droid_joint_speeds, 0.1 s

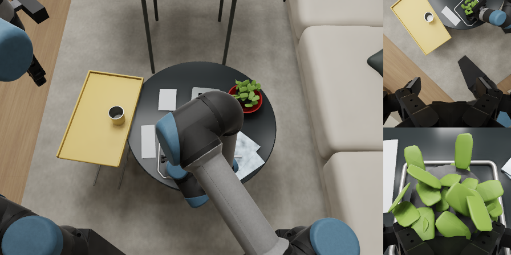R joints -144 -17 113 -211 -107 32, 415 27 12, 50 0 -87, 0 -100 0, 85. L joints -205 -114 98 -74 -89 19, 334 347 703, 0 2 -100, -69 -73 -1, 85. Camera -114 -2 1284, 47 -2 -88, 0 -100 2

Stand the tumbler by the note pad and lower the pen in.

[0.00, 0.00, 0.00, 0.00, 0.00, 0.00, 0.00, 0.03, 0.00, 0.07, -0.09, -0.02, 0.06, 0.00]
